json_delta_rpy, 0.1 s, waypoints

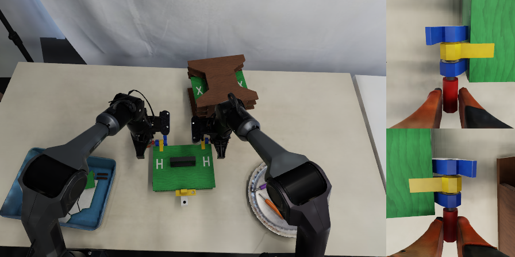R 384 -91 84, 11 7 -99, 99 6 12, 12. L 367 131 81, 1 -7 -100, -100 -7 -1, 13. Camera 7 -12 878, 46 -1 -89, 3 -100 2

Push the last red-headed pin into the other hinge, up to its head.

{"right": {"position": {"x": -2.0, "y": 7.5, "z": -1.0}, "rotation": {"roll": 1.5, "pitch": 0.0, "yaw": 0.4}, "grip": 0.00}, "left": {"position": {"x": 1.1, "y": -23.9, "z": 0.0}, "rotation": {"roll": -0.8, "pitch": 0.1, "yaw": -0.5}, "grip": 0.00}}
